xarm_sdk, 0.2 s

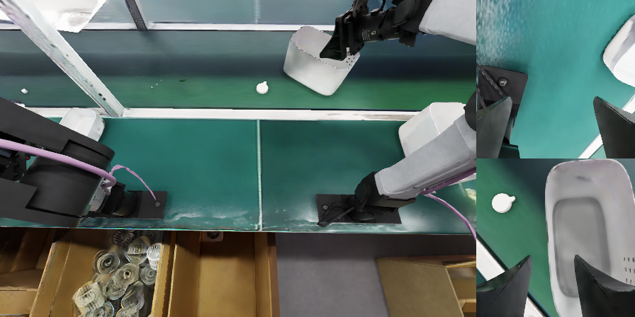R 426 -242 164, 56 62 -56, 74 -68 -2, 45. L 53 460 128, 5 21 -98, 94 33 13, 86. Camera -87 2 567, 38 1 -92, 2 -100 -1
right.set_servo_cartesian([425.6, -241.7, 163.7, -178.0, -56.3, 45.7])
right.set_gripper_position(439)
left.set_servo_cartesian([52.5, 460.4, 127.5, 172.7, -10.5, 110.7])
left.set_gripper_position(843)

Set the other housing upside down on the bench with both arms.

right.set_servo_cartesian([425.7, -241.6, 163.9, -178.1, -56.3, 45.8])
right.set_gripper_position(449)
left.set_servo_cartesian([83.9, 451.2, 132.1, 170.3, -11.2, 108.3])
left.set_gripper_position(850)
